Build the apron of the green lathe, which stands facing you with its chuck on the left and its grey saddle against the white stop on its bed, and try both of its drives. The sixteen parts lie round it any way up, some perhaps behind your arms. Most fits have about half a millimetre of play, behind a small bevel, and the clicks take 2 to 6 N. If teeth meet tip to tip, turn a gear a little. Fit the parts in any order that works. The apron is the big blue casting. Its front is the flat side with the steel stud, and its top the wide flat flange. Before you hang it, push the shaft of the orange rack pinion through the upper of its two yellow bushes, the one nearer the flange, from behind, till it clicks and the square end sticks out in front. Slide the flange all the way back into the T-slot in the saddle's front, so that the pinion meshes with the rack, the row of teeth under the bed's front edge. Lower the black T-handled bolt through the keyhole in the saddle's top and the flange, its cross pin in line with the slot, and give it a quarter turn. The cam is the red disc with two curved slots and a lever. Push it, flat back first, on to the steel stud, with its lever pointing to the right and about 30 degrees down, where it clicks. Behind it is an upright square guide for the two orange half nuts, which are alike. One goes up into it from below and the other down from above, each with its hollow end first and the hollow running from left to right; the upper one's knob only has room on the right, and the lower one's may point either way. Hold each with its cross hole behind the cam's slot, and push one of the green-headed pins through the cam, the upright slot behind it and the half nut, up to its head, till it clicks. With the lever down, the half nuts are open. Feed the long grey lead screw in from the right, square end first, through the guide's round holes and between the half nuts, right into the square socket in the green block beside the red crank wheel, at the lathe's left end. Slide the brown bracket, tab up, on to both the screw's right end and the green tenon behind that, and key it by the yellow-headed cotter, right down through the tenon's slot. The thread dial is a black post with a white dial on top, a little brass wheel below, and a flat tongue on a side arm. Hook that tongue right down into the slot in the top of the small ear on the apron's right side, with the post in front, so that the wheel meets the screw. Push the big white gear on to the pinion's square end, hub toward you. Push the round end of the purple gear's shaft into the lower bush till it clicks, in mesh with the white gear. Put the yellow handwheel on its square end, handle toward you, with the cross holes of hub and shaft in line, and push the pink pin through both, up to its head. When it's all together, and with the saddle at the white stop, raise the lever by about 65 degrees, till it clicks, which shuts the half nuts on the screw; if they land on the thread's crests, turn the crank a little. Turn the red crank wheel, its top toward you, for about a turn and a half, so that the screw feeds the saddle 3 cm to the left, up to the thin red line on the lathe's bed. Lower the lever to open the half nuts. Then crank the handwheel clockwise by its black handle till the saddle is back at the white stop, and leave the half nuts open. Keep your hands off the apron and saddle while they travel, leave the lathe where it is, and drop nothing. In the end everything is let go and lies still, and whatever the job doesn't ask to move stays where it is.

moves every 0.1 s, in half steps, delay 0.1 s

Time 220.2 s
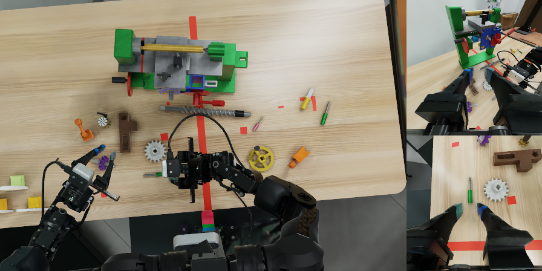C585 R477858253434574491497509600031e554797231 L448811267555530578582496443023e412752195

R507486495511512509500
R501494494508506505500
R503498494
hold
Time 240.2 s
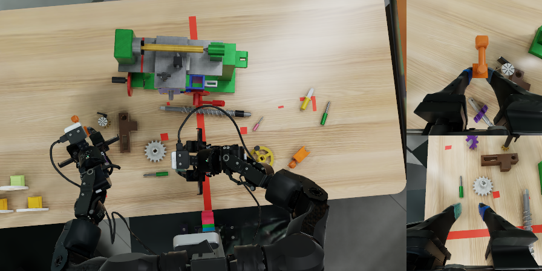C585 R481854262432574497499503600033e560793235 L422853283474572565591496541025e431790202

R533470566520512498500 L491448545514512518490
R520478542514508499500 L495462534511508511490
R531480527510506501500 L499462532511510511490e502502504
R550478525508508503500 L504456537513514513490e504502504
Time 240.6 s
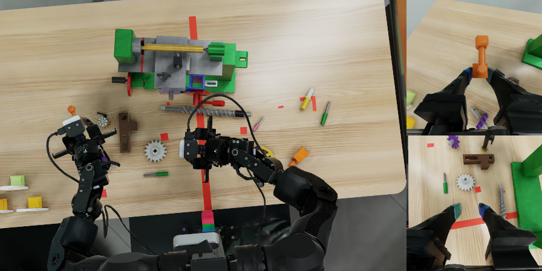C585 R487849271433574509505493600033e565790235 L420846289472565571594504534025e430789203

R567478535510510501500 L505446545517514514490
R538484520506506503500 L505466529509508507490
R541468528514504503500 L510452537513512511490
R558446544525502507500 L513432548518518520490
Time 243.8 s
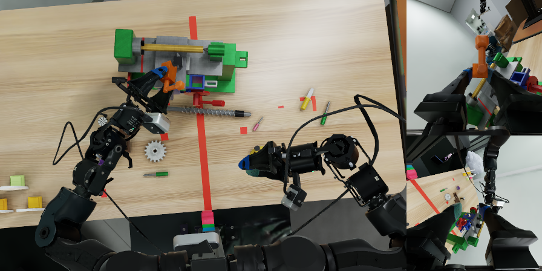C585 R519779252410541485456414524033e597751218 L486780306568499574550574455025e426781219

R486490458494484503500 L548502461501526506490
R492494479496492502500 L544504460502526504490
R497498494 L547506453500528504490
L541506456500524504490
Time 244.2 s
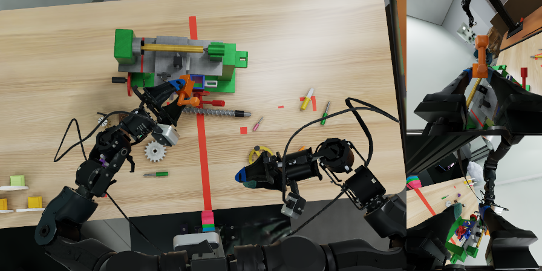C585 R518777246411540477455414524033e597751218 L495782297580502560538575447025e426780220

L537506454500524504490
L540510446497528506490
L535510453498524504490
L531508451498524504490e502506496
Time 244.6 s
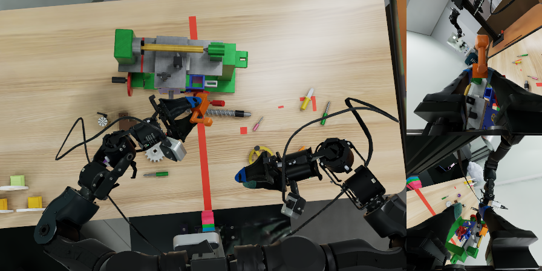C585 R518777246411540476455414524033e597751218 L503784287589506545525576440025e425780220

L532512441496528504490
L529506449496524502490
L526510446494524501490
L527514434492530503490
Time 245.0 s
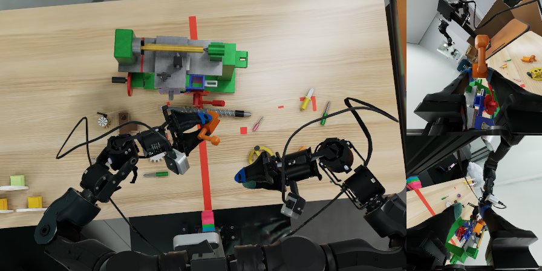C585 R518777246411540476455414524033e597751218 L509786276596510527511575434025e425780219

L522512442492526501490
L515512447492520501490
L511510449492520501490
L509510449492520501490
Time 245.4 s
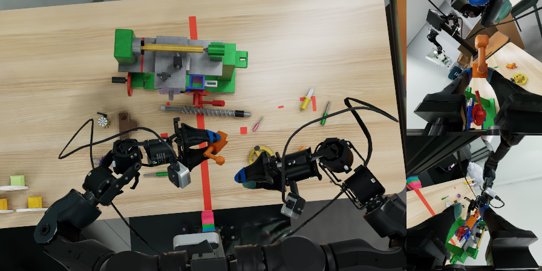C585 R518777246411540476455414524033e597751218 L512789267598513512500571430025e425780219

L508508461494516501490
L505506466494512501490
L503506472494510501490
L500504478496508500490
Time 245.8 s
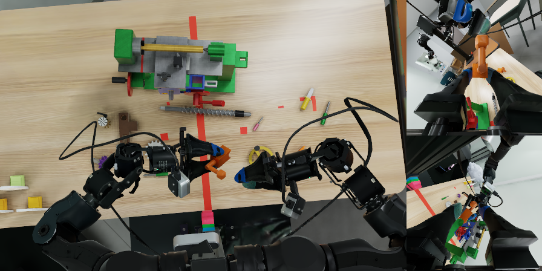C585 R518777246411540476455414524033e597751218 L513790259599515502491568428025e424779218

L500504480496506500490
L502504480494506499490e493486505
L502504482494506499490e493484507
L502504484498506502490
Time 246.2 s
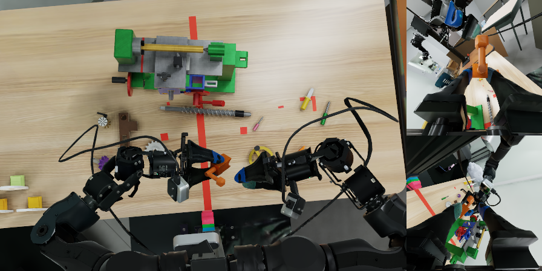C585 R518777246411540476455414524033e597751218 L513793254599516496487564425025e424778218

L501498490498504500490
L501498494
L500498498
hold
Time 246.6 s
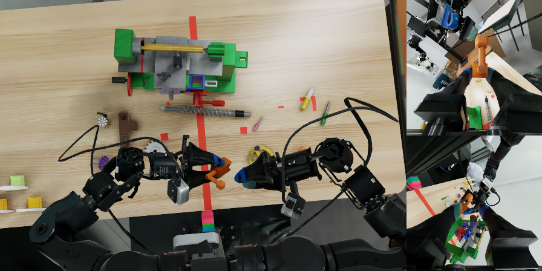C585 R518777246411540476455414524033e597751218 L513793254599516495486564425025e423777219

hold
hold
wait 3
R488510497
R479516494500498500500
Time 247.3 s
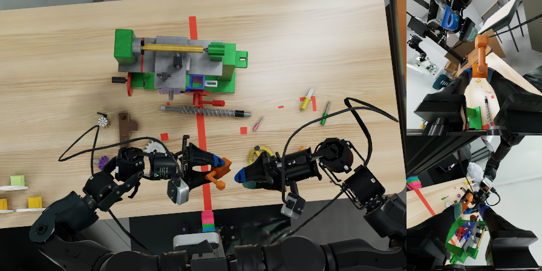C585 R517777246411540476455414523033e597752218 L513792253599515494486564425025e423777219

R477516492500496500500
R483514492
R486512495
R486510495
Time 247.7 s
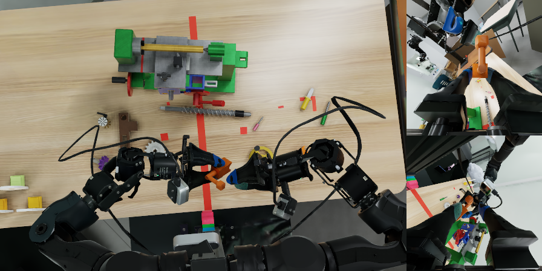C585 R513779245412540475455413522033e597754220 L513792253599515494486564425025e423777219

R486508495
R492506495
R492508495
R488510495
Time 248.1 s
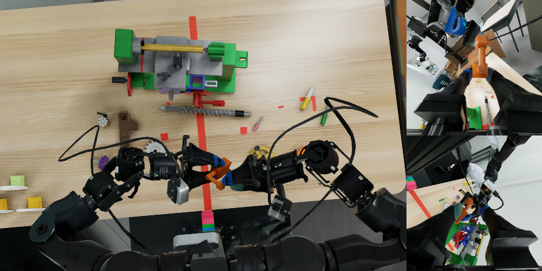C585 R511780245412540475455413522033e596755222 L513792253599515494486564425025e423777219

R489508493
R494506495498498500467
R498504498498498500467
R500502500498500500479
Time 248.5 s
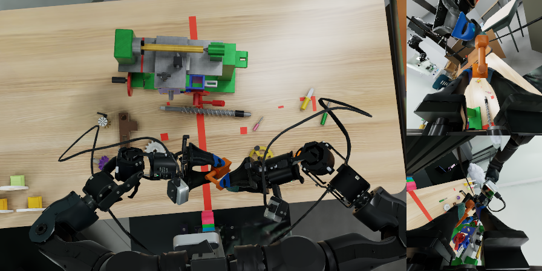C585 R510781244412540474454414521018e596756222 L513792253599515494486564424025e423777219

R500500500500500500482
R500500500500500500482
R500502500498500500482
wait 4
L500500500500500500514
L500500500500500500513
L500500500500500500511
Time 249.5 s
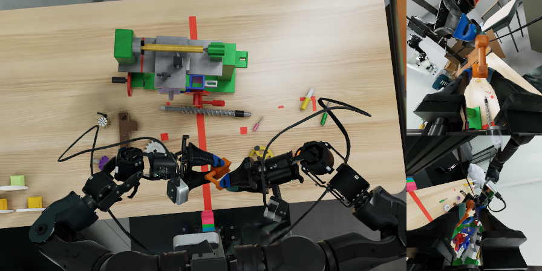C585 R509782244412540474454414522018e596756223 L513792253599515494486564424030e423777219

hold
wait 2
L484498502
L474498503
L469498505
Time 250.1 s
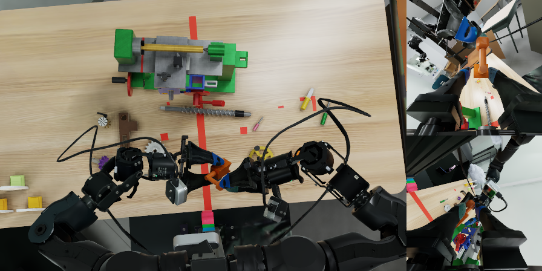C585 R509782244412540473454414522018e596756223 L512792253599515493486564424036e423776218

L481500504
L483500504
L483500504
L481500506
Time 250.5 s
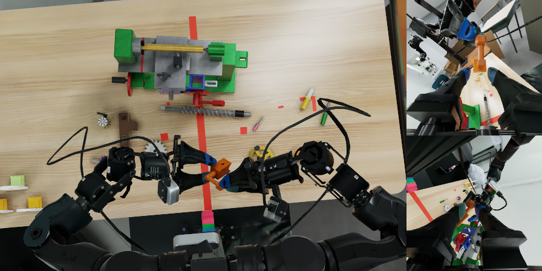C585 R509782244412540473454414522018e596756223 L508792253599515493485563424036e421774217

L483498504
L481498504
L484498502
L490500503
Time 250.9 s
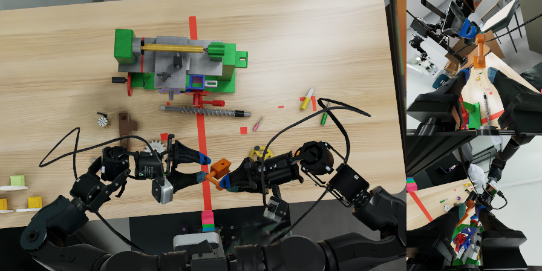C585 R509782244412540473454414522018e596756223 L505792253599515493486563424036e420773216

L496500504
hold
hold
hold
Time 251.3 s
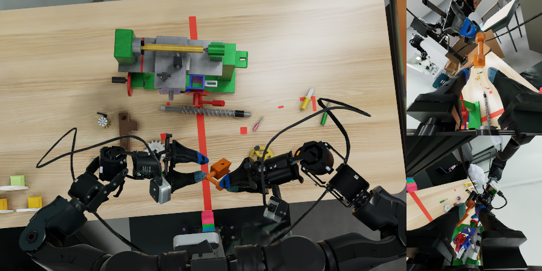C585 R509782244412540473454414522018e596756223 L504792254599515494486564424036e419772215

hold
R507490511498504496490 L494514499499494510496
R514482524497506492490 L490528497494490519500
R519474548502516498490 L488534495489488525500
R517470568505524509490 L489536493489488525500
R516476564505524509490 L491532493490490521500
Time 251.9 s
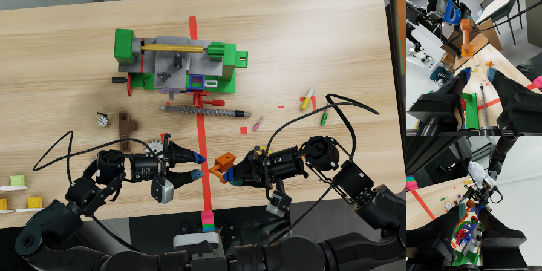C585 R512777251410540480456414527018e596755223 L502798255595530502483558421033e418770213

R515474566507526509490 L491532493490490521500
R517468568507526511490 L489534493490490523500
R518470564507524511490 L489530491490492521500
R512470564507524513490 L489532493490490521500
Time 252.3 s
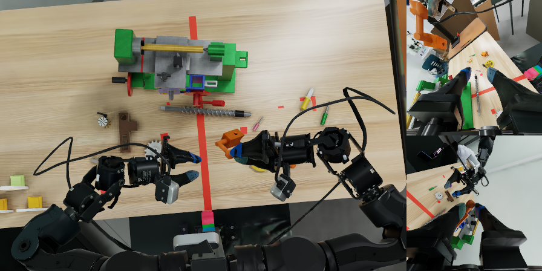C585 R514772263406533496467411530018e596755222 L499804255589545507481551416033e417769212

R507466567509526515490 L489536493489488525500e496486502
R506468559507522515490 L491532491490490521500e496488504
R504466559506520517490 L489530491490492521500
R505464565506524519490 L486534495489488525500
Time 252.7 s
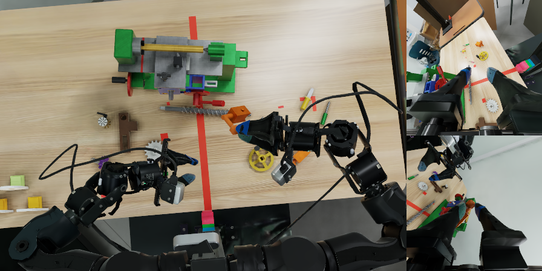C585 R516767275404524513481407531018e596756223 L497810254580559510481542411033e416767212

R506468555505520515490 L489530493492492521500
R509468553504520517490 L493528491492492521500
R510462563504524521490 L491536493489488525500
R509470553502520516490 L497526492490492519500
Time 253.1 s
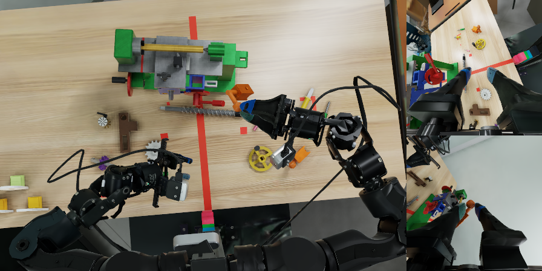C585 R517760287405511528498405530018e595758226 L494818254567573513483533407033e417768213

R513472552500520516490 L493528491490492519500
R518466560502524520490 L489536493489490525500
R515472548503520514490 L495528493492492519500
R519474546500520516490e489522511 L497528494492492519500
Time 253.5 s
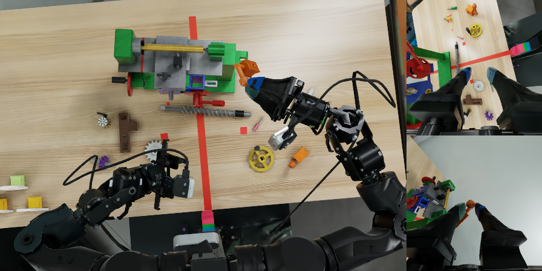C585 R520755297409502542512405529018e593761228 L491824254554583512485524404033e418770215

R524468557498524522490e487526513 L488536495489488527500
R522478544498518518490 L495528493492492519500
R524484543496518516490 L492528495492490519500
R533478554494524521490 L484540494489486527500
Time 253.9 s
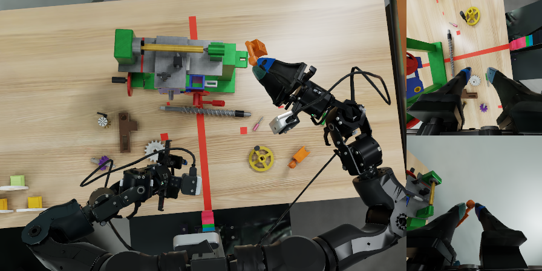C585 R523751305415493552525407528018e592763230 L489829253541590511488518402033e421773218

R526484541496518516490 L492528495490492519500e519528508
R528486539496518516490 L490530495490490519500e523532506
R539484550494524523490 L484540494489486527500
R550488557491528527490 L485548490485484533500
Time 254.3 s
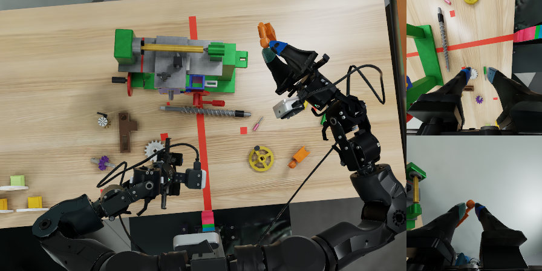C585 R529747314425485564540412526018e590765231 L486835254524597510494511401033e425778221

R551494555489528527490 L485548490485484533500
R553502552487526527490 L485548492487484533500
R553504548487526527490 L483550492487484533500e549538513
R556512546485526525490 L483550490485484533500e553538510
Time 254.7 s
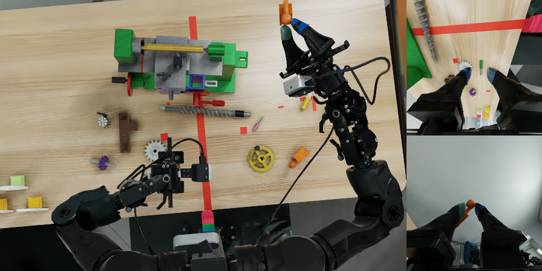C585 R541746326445478580563426523018e588769234 L482845253497600501506501400033e434785226

R554516544483524526490 L483550488485482533500
R554522540483524526490 L485542492487484531500
R554526538483524526490 L485538492487486527500
R553534534481522526490 L491524493492492515500
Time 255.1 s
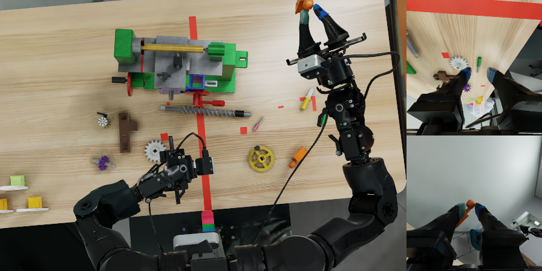C585 R550750334461479590577439519018e586771235 L479853253480598492517496401033e442790228

R551538531481522526490 L497510494497498506500
R550544525479520526490 L501502494
R546548523479520528490 L501502494
R544552519479520528490e479524504 L503502494
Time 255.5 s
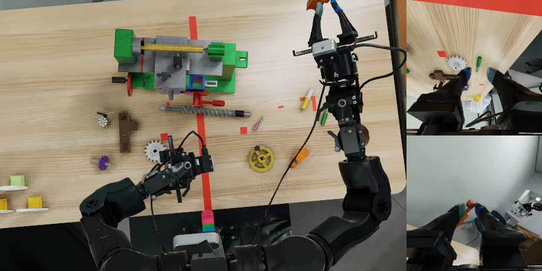C585 R561757340478487597589457514018e583774236 L478855253476596490519495402033e444790229

R541556516479518528490e479524504 L503502494
R537562512477516528490 L503502494
R535566510477516526490
R529568507477516526490
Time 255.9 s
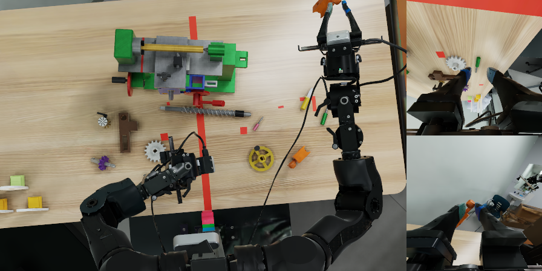C585 R570770343494501600597479506018e580778237 L479855252475596490519494402033e445791229

R526570505475516528490
R520572500475514528490
R517574496475512528490
R508546497486508517490
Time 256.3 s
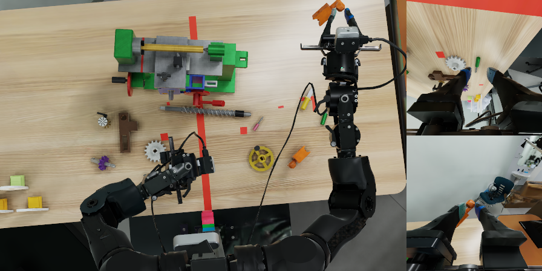C585 R575785344502518598600498498018e577780237 L479855252475596490519494402033e445791229

R507546495486508517490
R505560492480508522490
R505546494484506516490
R501548490484506516490
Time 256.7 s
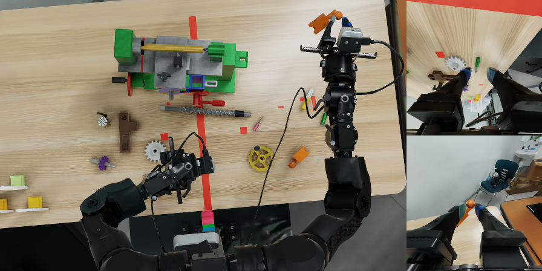C585 R576794343504528596599508493018e576782237 L479855252475596490519494402033e445791229

R497562486481508524490
R495546491486506517490
R493552487482506516490
R490560483479506524490
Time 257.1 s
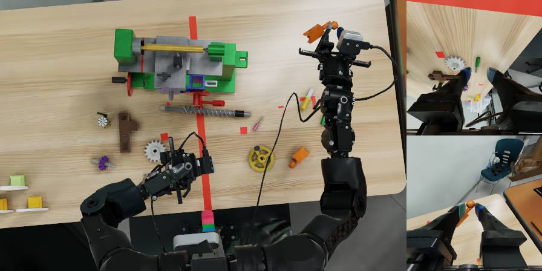C585 R577805340505541591597520486018e574784236 L479855252475596490519494402033e445791229

R491544487486504519490
R491546485486504517490
R488548483484506518490
R484548482484504518490
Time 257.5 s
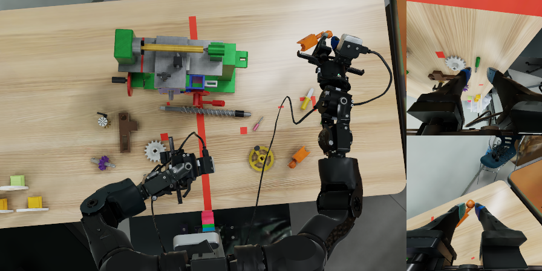C585 R575814337502551586593531479018e572785236 L479855252475596490519494402033e445791229

R489528491491502511490
R493520493493502507490e486510499
R489520491493502509490
R487522491493502511490
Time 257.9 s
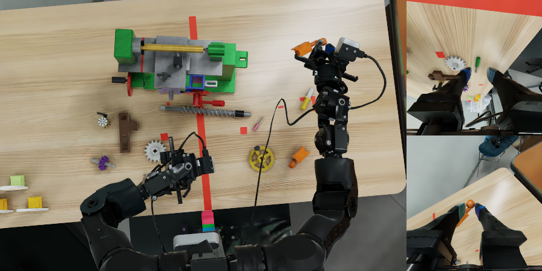C585 R574820335501556583590535475018e571787236 L479855252475596490519494402033e445791229

R489520491493500509490
R491516493495500508490
R492514495495500506490
R493514493495500506490
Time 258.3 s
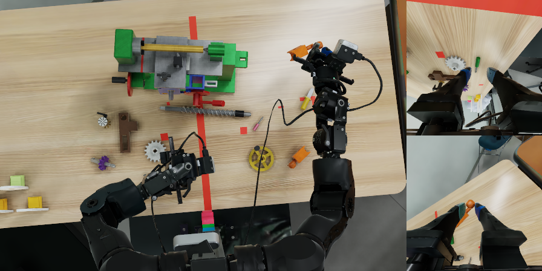C585 R572823334498559580588539473018e569788236 L479855252475596490519494402033e445791229

R491514493495502508490
R492510495495502506490
R492506499
R496502500
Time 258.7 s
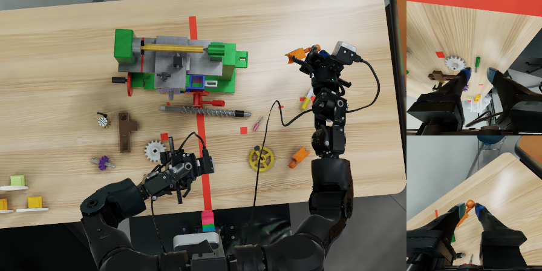C585 R572826333497562578586541471018e569788236 L479855252475596490519494402033e445791229

R496502500
R496500502
R496500502
hold
hold
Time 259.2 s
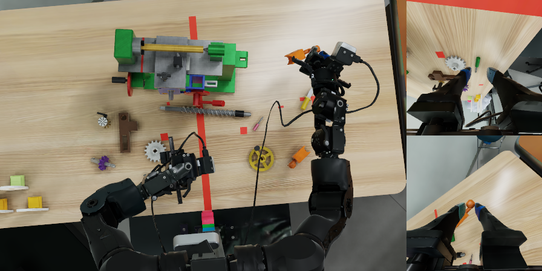C585 R571826332497562578586541470018e569788236 L479855252475596490519494402033e445791229

hold
R485524486493500511490
R471548473484502522490
R476544475484504518490
R477546473482504518490
R471548471482506522490
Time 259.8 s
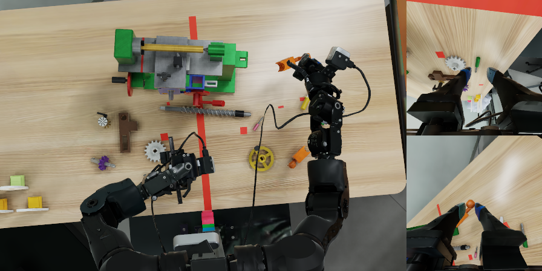C585 R566834328490569571580549464018e567790235 L479855252475596490519494402033e445791229

R474540475484504518490
R469540473484502518490
R463544468482504522490
R465538472486504521490
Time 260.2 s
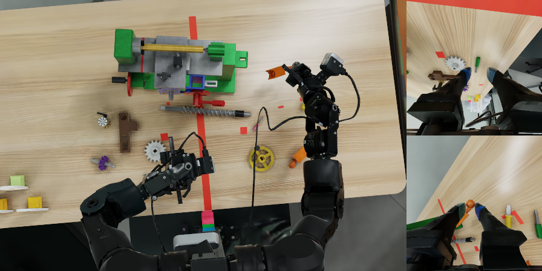C585 R559842323480574564571556457018e564791235 L479855252475596490519494402033e445791229

R460536474486504521490
R455536473485506525490
R456532475486504523490
R452526477488504523490
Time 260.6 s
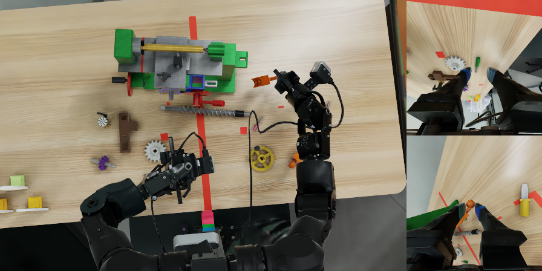C585 R550849318470576557561562450018e561793234 L479855252475596490519494402033e445791229

R444524478489506525490
R446520482492504523490
R443516484492506523490
R439510488493510527490e458512494
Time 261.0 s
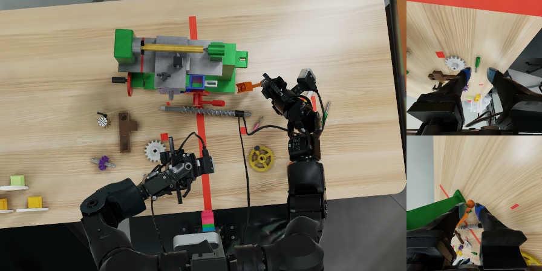C585 R541853315460574554549567444018e556795234 L479855252475596490519494402033e445791229

R443506490496508524490e458512496
R441506488493508527490
R437504489493510529490
R445504490496508524490
